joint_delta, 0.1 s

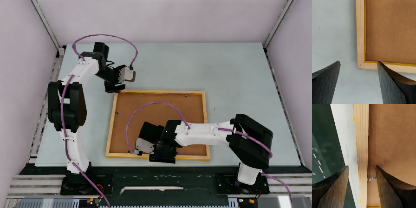R joints 69 102 64 -43 -4 -18, 112 -19 28, 0 16 -99, 100 -4 0, 41. L joints -7 118 94 -53 31 86, 435 200 77, 14 -53 -83, -98 5 -20, 59. Camera -175 19 946, 50 1 -86, 0 -100 -1

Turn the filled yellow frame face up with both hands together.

R500507493539492504459 L563370331660596602501
